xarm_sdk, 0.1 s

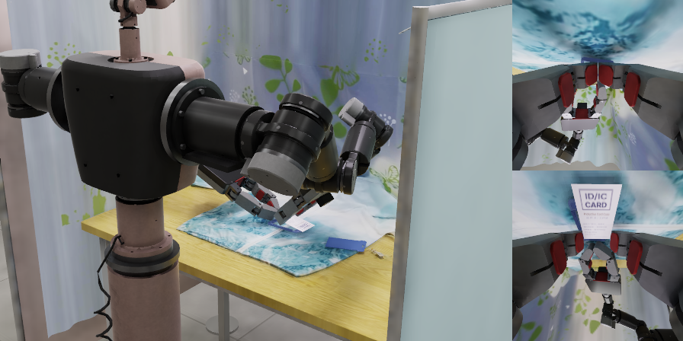R 512 -28 47, 8 71 -70, -100 9 -2, 54. L 528 24 27, 15 -85 -50, 98 18 0, 3. Camera -843 -989 752, 74 59 -33, 62 -78 0
right.set_servo_cartesian([511.7, -27.5, 47.0, -178.1, 45.6, -94.0])
right.set_gripper_position(430)
left.set_servo_cartesian([527.7, 24.3, 27.4, -179.5, 60.0, 100.8])
left.set_gripper_position(26)

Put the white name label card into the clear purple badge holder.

right.set_servo_cartesian([514.6, -22.5, 44.8, -178.0, 45.6, -93.7])
right.set_gripper_position(429)
left.set_servo_cartesian([527.6, 24.3, 27.6, -179.4, 60.0, 100.8])
left.set_gripper_position(23)
